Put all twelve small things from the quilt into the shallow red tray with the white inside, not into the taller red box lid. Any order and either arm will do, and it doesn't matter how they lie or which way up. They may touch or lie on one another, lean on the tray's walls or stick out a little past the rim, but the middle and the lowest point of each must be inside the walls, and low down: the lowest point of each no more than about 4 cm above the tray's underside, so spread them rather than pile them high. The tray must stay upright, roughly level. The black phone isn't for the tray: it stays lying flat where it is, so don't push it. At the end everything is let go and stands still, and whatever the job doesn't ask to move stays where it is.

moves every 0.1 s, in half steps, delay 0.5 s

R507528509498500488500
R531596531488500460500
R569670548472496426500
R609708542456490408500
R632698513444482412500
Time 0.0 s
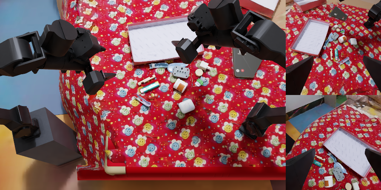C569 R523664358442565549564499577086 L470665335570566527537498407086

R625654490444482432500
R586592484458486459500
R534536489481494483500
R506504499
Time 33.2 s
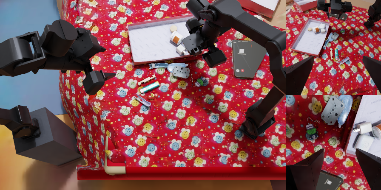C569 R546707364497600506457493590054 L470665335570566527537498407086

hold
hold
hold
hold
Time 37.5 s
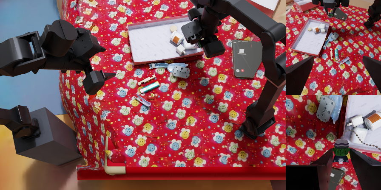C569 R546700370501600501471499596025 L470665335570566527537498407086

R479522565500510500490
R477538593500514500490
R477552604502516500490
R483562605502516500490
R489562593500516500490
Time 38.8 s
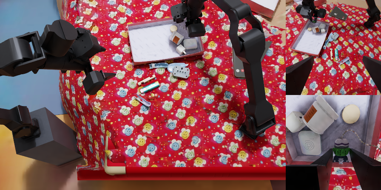C569 R540719403501600502488499599025 L470665335570566527537498407086

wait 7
R502508500
R500514500
R500518500
R498520500
R498518502
R500518502
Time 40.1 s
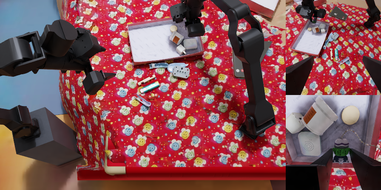C569 R540719403501600501488499599025 L470665335570566527537498407086

R500514500
R500510500
R500504502502500502518
R500500502500500500518
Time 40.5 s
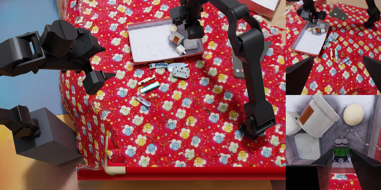C569 R540723403502600501488499599025 L470665335570566527537498407086

R500496500500500500517
R500490500
R498476498
R500456500
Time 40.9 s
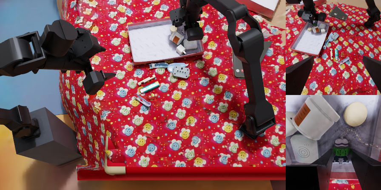C569 R540725403502600501488499599025 L470665335570566527537498407086

R498442461506514501500
R495436422512530502500
R490434401510540502509
R490432401504540503509
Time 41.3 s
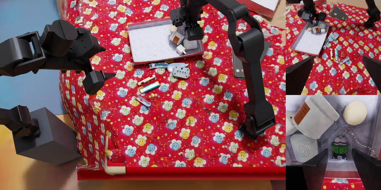C569 R540724403501600501488499599041 L470665335570566527537498407086

R497458443500524502500
R501488482500508500500
R500500502
hold
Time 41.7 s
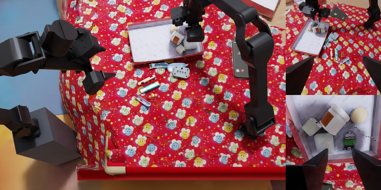C569 R539713393501600506501494600043 L470665335570566527537498407086

hold
hold
hold
R497504493
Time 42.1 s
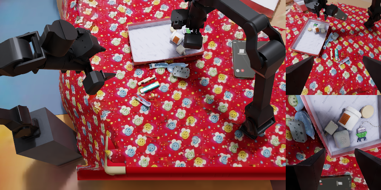C569 R538705383502600506515494599050 L470665335570566527537498407086

R492514474498502500500
R484526449
R482538426500504502500
R486548413
R494550410500504500500
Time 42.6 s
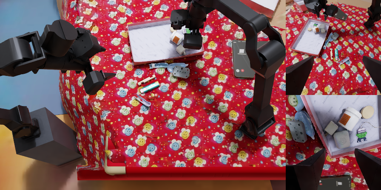C569 R538706383502600506515493599050 L470665335570566527537498407086

R502546415
R505538432500504500500
R505524456
R503510482
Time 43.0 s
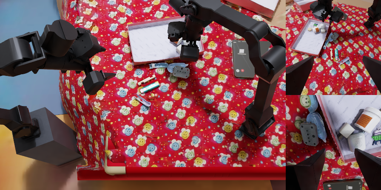C569 R536711372502600506517494598050 L470665335570566527537498407086

hold
hold
hold
hold
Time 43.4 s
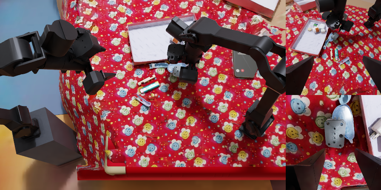C569 R536719357502600505519494598050 L470665335570566527537498407086

R498508502
R495518503
R496526501
R498526502
R498526500
R500526498
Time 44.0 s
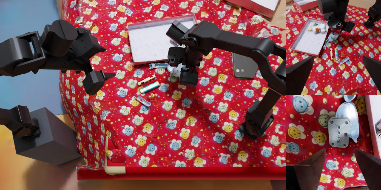C569 R536720355502600506520494598050 L470665335570566527537498407086

R500526500
R500528498
R502520500
R502510500
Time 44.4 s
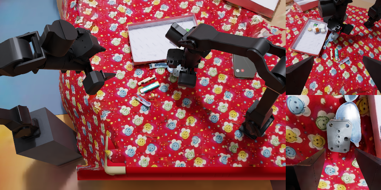C569 R535725356502600506520494598050 L470665335570566527537498407086

R500504500
hold
R500502498500500500460
R500502500500500500460
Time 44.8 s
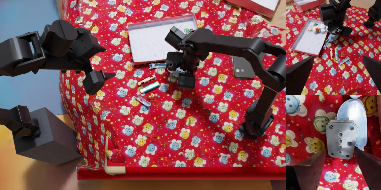C569 R535730356502600506520494598050 L470665335570566527537498407086

R502502498500500500462
R500502500500500500463
R502502498500500500463
R500500500500500500463
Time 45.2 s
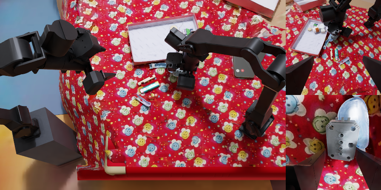C569 R535730356502600506520494598050 L470665335570566527537498407086

R500478500
R500452500
R473434530510498514490
R444426558522498526490
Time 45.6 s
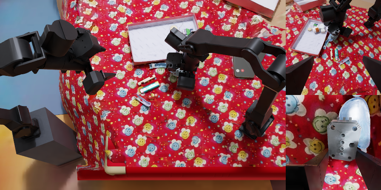C569 R535731355502600506520494598038 L470665335570566527537498407086

R429420574520482524490
R430422570512466514490
R459452542505476505490
R488486510500492500490
hold
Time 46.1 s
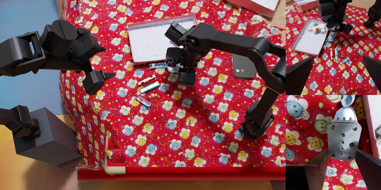C569 R534724357500600507520493598038 L470665335570566527537498407086

hold
hold
hold
R495500507
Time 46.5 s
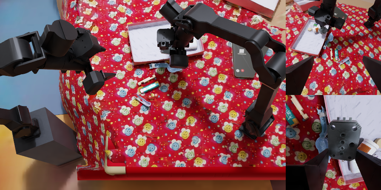C569 R522710370486598516505484599038 L470665335570566527537498407086

R476506524502496500490
R454514545502490498490
R439528563502486498490
R432540570502484498490
R432548570502484498490
R439550561502486498490
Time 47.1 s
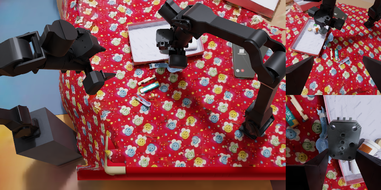C569 R521711371486598516506485599038 L470665335570566527537498407086

R454546545502488498490
R473530530502492498490
R488512512
R497500504
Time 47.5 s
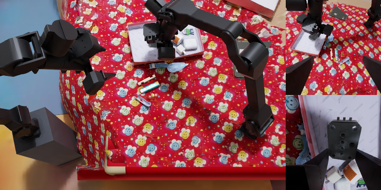C569 R509717383486598516497483599038 L470665335570566527537498407086

hold
hold
hold
hold
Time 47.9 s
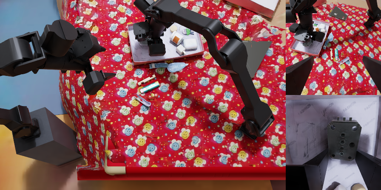C569 R501726391486598516490482598038 L470665335570566527537498407086

hold
R500500500500500500514
R500500500500502500513
R500496500500500500512
R500494500
R500474500
R500456498
R524444465496492489500
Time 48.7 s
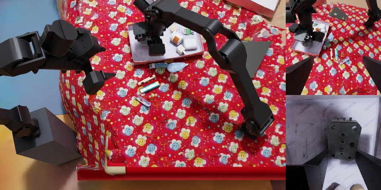C569 R501726391486598516489483598044 L470665335570566527537498407086

R547436433490484476500
R559434414488488476513
R557432414488496484513
R532460451493500493505
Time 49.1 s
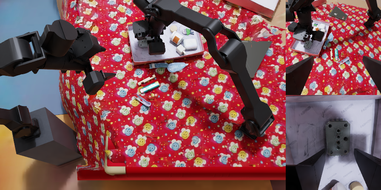C569 R501723391486598516489483598048 L470665335570566527537498407086

R513490484
hold
hold
hold
